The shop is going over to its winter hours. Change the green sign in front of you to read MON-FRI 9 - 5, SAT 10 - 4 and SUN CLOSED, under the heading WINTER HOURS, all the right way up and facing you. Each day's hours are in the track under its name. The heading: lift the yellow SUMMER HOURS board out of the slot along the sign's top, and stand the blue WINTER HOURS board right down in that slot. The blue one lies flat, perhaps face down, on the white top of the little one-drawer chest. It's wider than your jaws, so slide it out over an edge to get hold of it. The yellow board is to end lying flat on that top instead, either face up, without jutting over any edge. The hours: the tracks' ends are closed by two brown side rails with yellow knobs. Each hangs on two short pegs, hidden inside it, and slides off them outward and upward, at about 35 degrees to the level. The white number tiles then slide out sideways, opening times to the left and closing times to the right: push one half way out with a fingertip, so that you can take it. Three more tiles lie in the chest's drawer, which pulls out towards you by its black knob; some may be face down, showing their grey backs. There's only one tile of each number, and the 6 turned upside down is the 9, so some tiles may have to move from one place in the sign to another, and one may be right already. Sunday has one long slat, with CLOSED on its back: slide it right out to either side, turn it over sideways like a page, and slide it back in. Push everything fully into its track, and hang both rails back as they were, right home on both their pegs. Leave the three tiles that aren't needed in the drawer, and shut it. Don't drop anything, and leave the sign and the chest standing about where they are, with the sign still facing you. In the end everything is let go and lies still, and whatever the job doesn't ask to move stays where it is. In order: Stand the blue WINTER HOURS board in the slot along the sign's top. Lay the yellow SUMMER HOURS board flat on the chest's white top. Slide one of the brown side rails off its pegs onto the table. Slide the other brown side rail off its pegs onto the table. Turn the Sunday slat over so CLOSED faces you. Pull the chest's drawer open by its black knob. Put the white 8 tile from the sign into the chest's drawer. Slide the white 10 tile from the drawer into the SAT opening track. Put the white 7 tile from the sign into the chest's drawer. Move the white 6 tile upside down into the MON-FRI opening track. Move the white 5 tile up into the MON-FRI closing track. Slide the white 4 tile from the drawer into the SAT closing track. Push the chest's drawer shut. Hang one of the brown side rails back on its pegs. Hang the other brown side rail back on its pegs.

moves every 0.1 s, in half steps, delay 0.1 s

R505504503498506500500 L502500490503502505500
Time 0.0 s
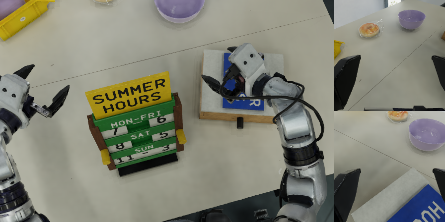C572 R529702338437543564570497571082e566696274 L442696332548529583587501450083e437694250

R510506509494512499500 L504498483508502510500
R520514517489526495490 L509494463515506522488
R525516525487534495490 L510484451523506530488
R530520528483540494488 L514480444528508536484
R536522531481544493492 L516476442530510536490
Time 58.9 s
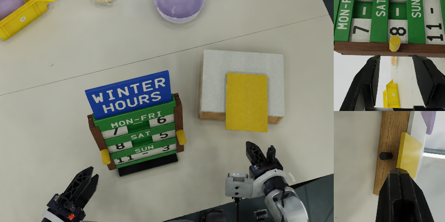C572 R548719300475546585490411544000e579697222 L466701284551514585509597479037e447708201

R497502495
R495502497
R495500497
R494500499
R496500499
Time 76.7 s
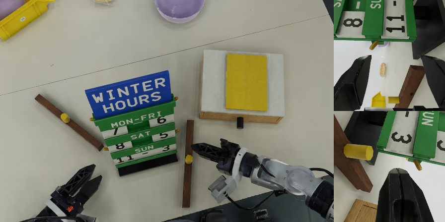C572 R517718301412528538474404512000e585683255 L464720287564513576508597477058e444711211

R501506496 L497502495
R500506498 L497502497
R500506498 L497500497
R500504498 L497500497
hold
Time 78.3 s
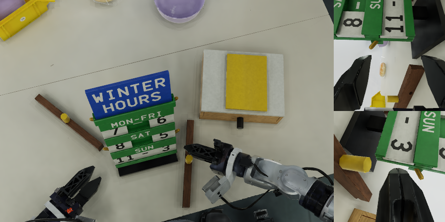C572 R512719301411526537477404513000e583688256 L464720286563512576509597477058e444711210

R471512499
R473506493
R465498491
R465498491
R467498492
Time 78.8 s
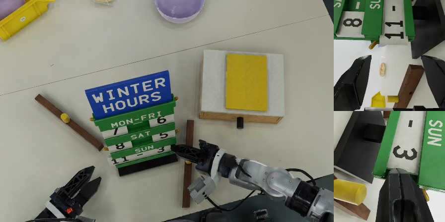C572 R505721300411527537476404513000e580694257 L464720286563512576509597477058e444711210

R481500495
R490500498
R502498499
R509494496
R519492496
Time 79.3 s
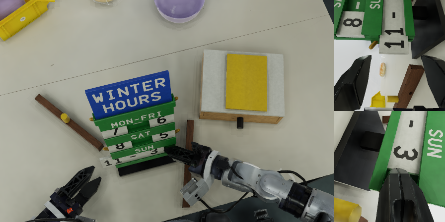C572 R504722299412528537475404514000e579695258 L464720286563512576509597477058e444711210

R525488498
R523486497
R517486498
R508488500
R508490500
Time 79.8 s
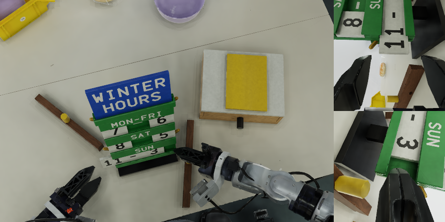C572 R509720299412528538475404513000e582691256 L464720286563512576509597477058e444711210

R513492499
R516492500
R515490499
R508490500
R504494501
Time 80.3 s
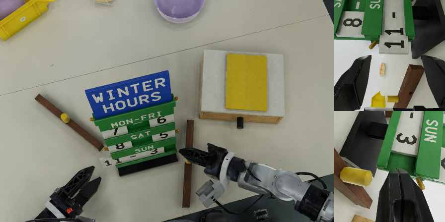C572 R512720298412528538475404513000e584689255 L464720286563512576509597477058e444711210

R500494500
R500496500
R500496502
R500496502
hold
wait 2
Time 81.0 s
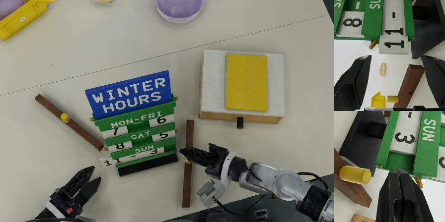C572 R511719299411527537476404512000e584688255 L464720286563512576509597477058e444712211

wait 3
L508502508
L515502516504500501500
L526504529505502503500
L536506538504504507500
L531504532503504505500
L525506523
L516506510
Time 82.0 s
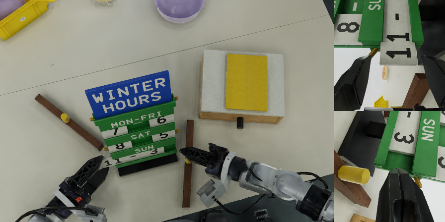C572 R511719299411527537476404512000e584688255 L468720293564511576507598480058e446714215

L511504507
L505502503500500502460
L506502501500502502460
L506500501500502502460
L506500501500502502460
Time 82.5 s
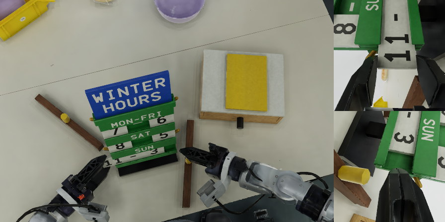C572 R511719299411527537476404512000e584688255 L469721293564512576507598479042e447714216

L506500501500502502460
L504500501500500502460
L492502498
L481502495
R495496497494498501514 L457502490
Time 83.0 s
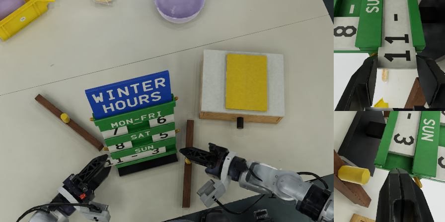C572 R511719299411527537476404512000e584688255 L469720293564512576506598480042e445713216

R490494491487498503506 L440500485
R480486483473496508505 L428500483
R471482476462494511500 L424500482
R465476473455492516506 L422500481
R464478471453492517505 L424500482
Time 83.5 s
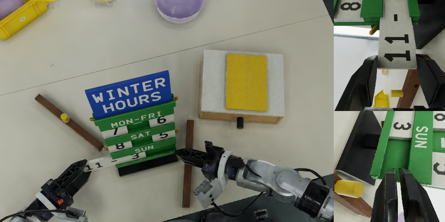C572 R507716296409529529479407529007e583689257 L456720290565512575505598479042e439708218

R464480469451490515507 L424500482
R462480468451490515505 L424500482e460454529
R464480469449490514508 L429498472e461448515
R464480469449492514506 L433496461
R466482471452492513507 L470482445502494484490
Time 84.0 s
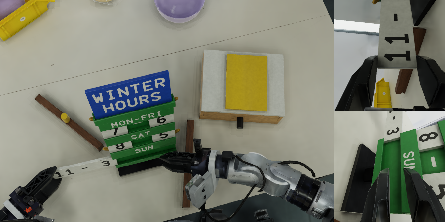C572 R500713291405527514486420559019e580691261 L441720285564512576505598480042e432700220

R466482469454492513500 L497468436502492474490
R477488478467494510500 L508456457509490473490e505492435
R476488480467494508500 L512436466517490473490e504478431
R475486477465494510500 L520440460513488470490
R476486480469494509500 L519446463513488470490
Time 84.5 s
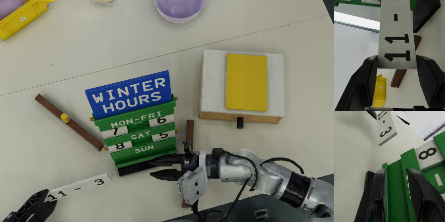C572 R494710286402521503489438578023e577695263 L443716272561503579523595479042e433697208

R475486477465494510506 L518440469514486468490
R471482476460492511506 L516442467514484466490
R466478471454490513507 L517444465514480458490
R466478471454490513500 L514446475514480458490e526482451
R464480471452490513505 L511454488512480458490e523488464
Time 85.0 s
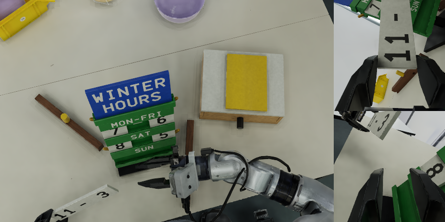C572 R487706281401512493489461591032e572699265 L449706264550482585549586489042e439695195

R465482473452490513500 L512468495510482457490
R465482473452490511500 L507474504511480455490
R465480473452490511500 L507482506507480454490
R464480471452490511500 L507484506505480454490
R463480473452492513500 L507486504505480454490
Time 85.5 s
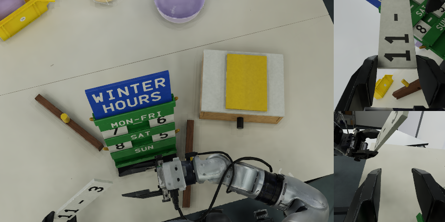C572 R479702275401498484484494599035e566704267 L452701265531464588574567501042e444696189

R465480473454492513500 L508484500507482454490
R467480475456492512500 L509486496507482456490
R478488482469494507500 L505490495503488470490
R480490483472494506500 L503492495502490476490
R480490483474494506500 L503492495501490478490
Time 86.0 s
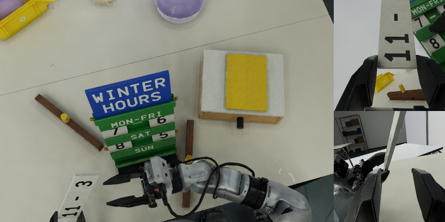C572 R474698271402486483481519596035e560708266 L455698265512454588588545512042e451699187

R478488480473494508500 L503492495502490476490
R481492483478494505500 L505494495501492478490
R485492484481494504500 L503494495501492480490
R485492484483494504500 L503496495500492482490
R485490484482494506500 L503496495500492482490
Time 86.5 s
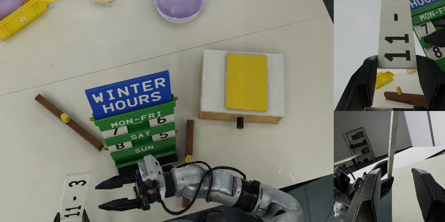C572 R470696268404479483477533592035e556710265 L456696265500452588593532517042e454700185

R483492484482494506500 L503496495500492484490
R489496487487496503500 L501498494501494488490
R493500488494498501500 L499500496499496494490
R496500491 L499502496
R496498491 L499502496
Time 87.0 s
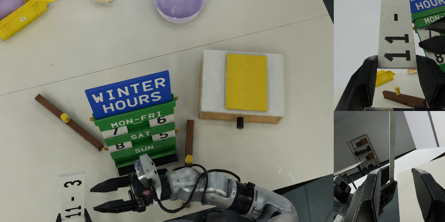C572 R469695267404476485476539589035e554712264 L457696265495451587595525520042e457701184

R497498489 L499502496
R497496489
R498498491
R499498494
hold
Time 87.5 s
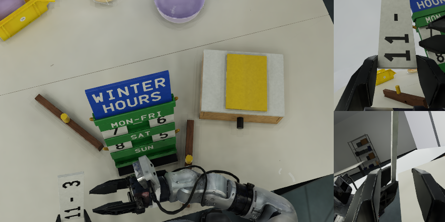C572 R468695266404476484475539588035e554712264 L456696264493452587595525521042e457700184

hold
hold
hold
R490498498
R482496498
R474494496
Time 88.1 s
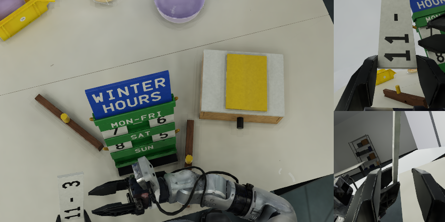C572 R467694265405475483474540588035e553712264 L456696264493452587595524521042e457700184

R476498498500500498500
R478500497
R482500500
R485500501
R485500501500500498489
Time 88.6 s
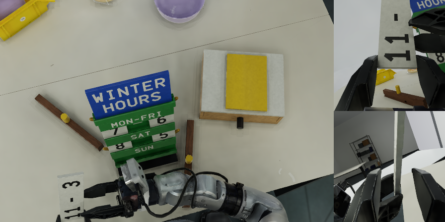C572 R463693265405475483474540588035e548713265 L456696264493452587595524521042e457700184

R484500498500500500489
R484498498500500500493
R490500500
R495500503
R498502501502500499475
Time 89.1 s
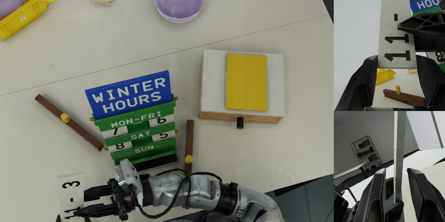C572 R461693264405475483474540588024e546713265 L456696264493452587595524521042e457700184

R498500501502500499475
R498502501502500499488
R500500500502500500495
R500502502500500500495
R500502502500500500495
hold
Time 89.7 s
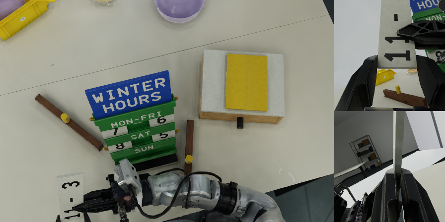C572 R460693264405475483474540588005e546713265 L456696264493452587595524521042e457700184

hold
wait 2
L502500500500502500538
L502500500500502500538
L500500500500500500532
R500496498 L500500500500500500512
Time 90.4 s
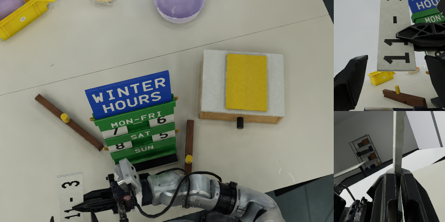C572 R460693264405476483474540588005e546713265 L457696264493452587595524521077e457700184

R500496498
R500496500
R500496498
L500502492498498500500
L500506482496498499500
R500498500506502501495 L504508468492498498500
R500500500510502502495 L505510462492498498500
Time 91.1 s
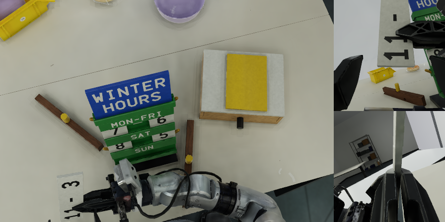C572 R460693264405475483474540588005e546713265 L457697261492454588595524520077e458698182

R500500500512502503495 L505510464492496500500
R500500498510502502495 L503508470496496501500
R500502500506502499495 L502506482
R500502500512504501495 L501506486496498499500
R500502500516504504495 L499508485
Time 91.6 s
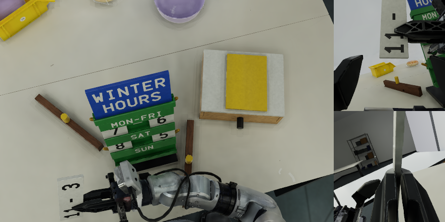C572 R460693265405475483475533591005e546713265 L458698256491457590595524521077e461694179

R500502500519506505495 L500508482
R500502500519504505495 L500508482496498501500
R500506500518504502495 L500508482494498501500
R500506500516504502495 L500506484
R500504500543512508495 L500506490
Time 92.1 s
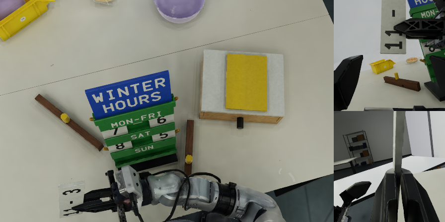C572 R460693265405474483477520595005e546712266 L458699252490460591595524521077e463693178

R500504500570522515495 L499504494
R500506500598530520495 L499504498
R500504500612532523495 L499504498
R500506500621534525495 L499504498
R500506498623536526495 L499504498
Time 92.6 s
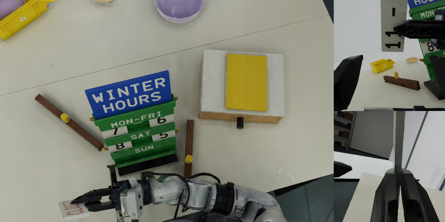C572 R460692267406471483499453588005e546712266 L458699252490460591595524521077e463692177

R501508496623536526495
R500506498623536526495
R500506500623536526495
R501506504623538526495
R501504506621538525495
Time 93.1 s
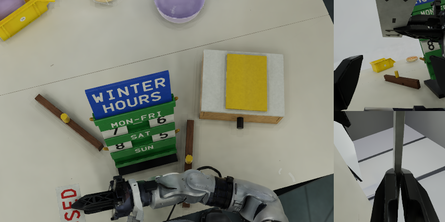C572 R460691268407470479528405513005e546710269 L458700252490460591595524521077e463692177

R501500506623538528495
R500498508617536528495
R501498506613534527495e507488514
R501498504586526521495e506486518
R501496502562520517495
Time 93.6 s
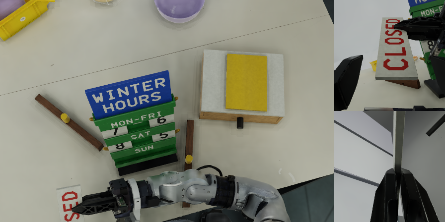C572 R460690268407472475537436433005e547709270 L458700252489460591595524521077e463692177

R501496502531510509495
R501496502513506505495
R501496504
R501496504
R501498504
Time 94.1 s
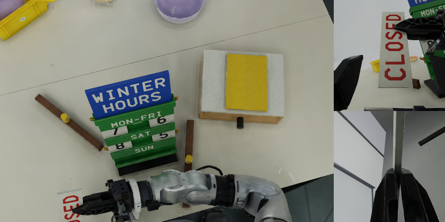C572 R460689267407472475537446424005e548708271 L458700252489460591595524521077e463692177

R501498504
R501498504
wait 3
L498498508
L496496516
L495492528500500502485
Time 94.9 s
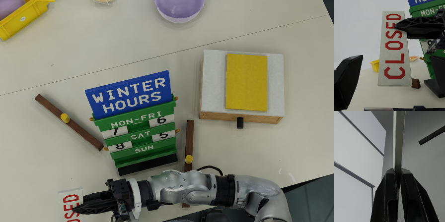C572 R461689268407471476536446424005e548708271 L458700252490461591594525521077e463692177

L494488534500498500485
L494488534500498500492
L494492523
L495494519500500498494
L496494517500500498494
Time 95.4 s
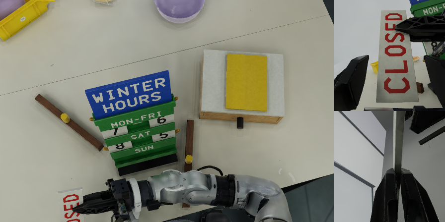C572 R461689268407471476536446424005e548708271 L457698258490461592594526522062e461694179

L497490520
L498492516
L498490516
L498490516
L499490514
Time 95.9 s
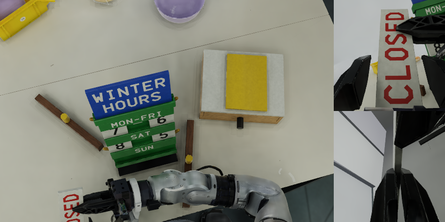C572 R461689268407471476536446424005e548708271 L457697261489461592594527522058e460694179

L500494510
L501496506
L501496504500502498460
L501496502500502498460
L501496502500502498460
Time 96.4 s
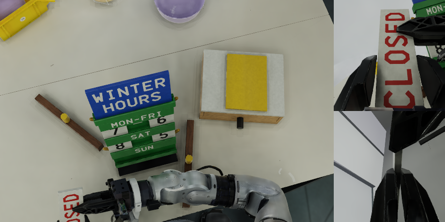C572 R461689268407471476536446424006e548708271 L456697262490462592594527522042e459695180

L500496502502500499460
L500496500502500499460
L500498500500500500460
hold
hold
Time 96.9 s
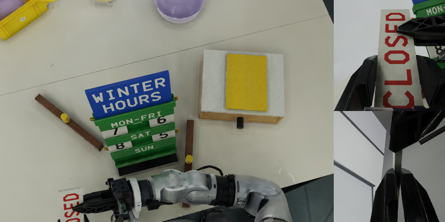C572 R461689268407471476536446424005e548708271 L456696262489461592594526522042e459695180

hold
hold
R500502498500498500529
R500502498500498500529
R500500502500500500521
hold
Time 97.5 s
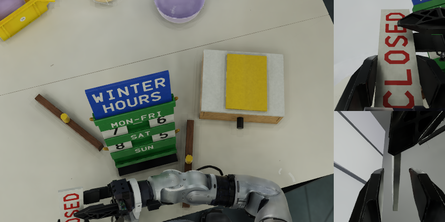C572 R461689267408471475537446424032e548708271 L457696262490461592594526522042e459695180

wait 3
R509502504
R519506505
R543510508
R559508512500500502500e560480500
R570504527492510498500e575472498 L497502503501502504490
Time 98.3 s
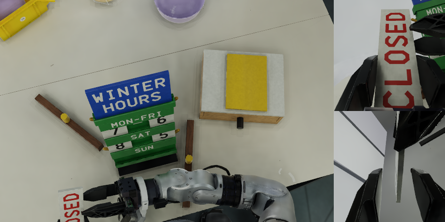C572 R467692270406473477535447423032e554707270 L456696262490461592594526522042e458695180

R570496533485516494500 L493504504500504508490
R561492529481516495500 L490506506500506510490
R559490537481518493500 L484508508498508516490
R564490542481522493500 L479512511499512522490
R563492544482522491500 L474512512498512524490
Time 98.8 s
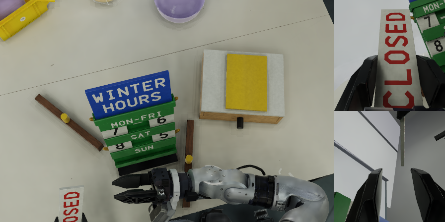C572 R482693278402479492519436426032e569699268 L455698264499462592592536515042e454695182

R564490542482522491500 L472514514498512524490
R565492547482522491500 L470514513498510526490
R563494544482522491500 L472512514498510524490
R564496542481522493500 L474514514498512526490
R566498543482524491500 L475514517497514528490
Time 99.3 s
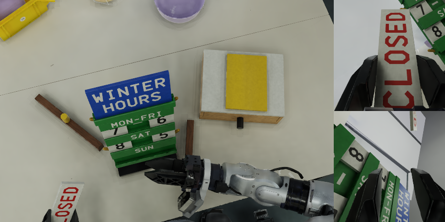C572 R496694287401489511501426433032e580688262 L450701267516465592585552505042e445695188

R557500536483522492500 L478512515498510526490
R557506535483522492500 L481514518499512529490
R562516534480524491500 L487516521498514533490
R553516529484520490500 L488514518497512528490
R550522524484522490500 L491514518497512528490
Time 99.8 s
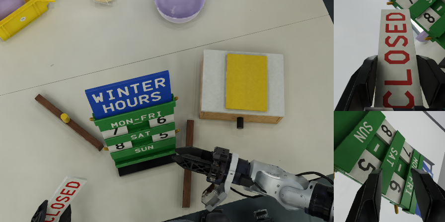C572 R510697294404502529482418446032e585675257 L448705270532472590573569495042e439695194

R554532521480526489500 L496516524498514533490
R545530517484522490500 L497510520500512527490
R545532517484522490500 L499514520497512528490
R553542517483524486500 L500514525498514533490
R548540514483520486500 L501512523500510527490
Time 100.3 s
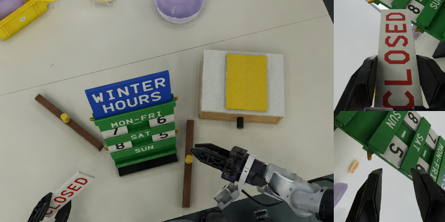C572 R520704297411514544467414460032e586668255 L448708275547482587556581486042e436695199

R550540514482520488505 L499514520498510526490
R557544518481522485505 L501514523497512528490
R560546517481522483500 L498512524497512528490
R563546519483520484500 L499512522498510526490
R569548521481520483500 L496514524500510527490
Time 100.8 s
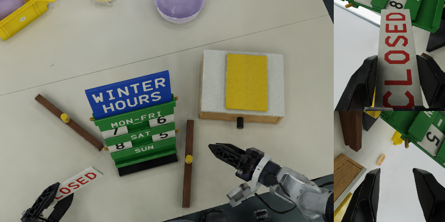C572 R530711300420528553454414476037e585663255 L450712278557494582539590479042e433695205

R573552522481520483500 L496512526500512527490
R575552522481520483500 L494512523499512529490
R571550521481520483500 L495512521498510526490
R566544518483518484500 L495508519499508522490
R556538516485516486500 L493504519500506518490
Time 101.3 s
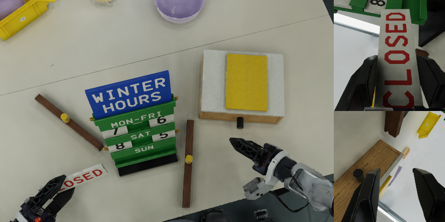C572 R543720305431543559443418492037e585662255 L451715282565507576520594474042e431695211

R541526510490510491500 L492500515501504513490
R535522507492508492500 L492500517502506517490
R534520506492508492500 L491502518502506519490
R533520508494508492500 L491502520502506519490
R529518507493508494500 L491502518502506517490
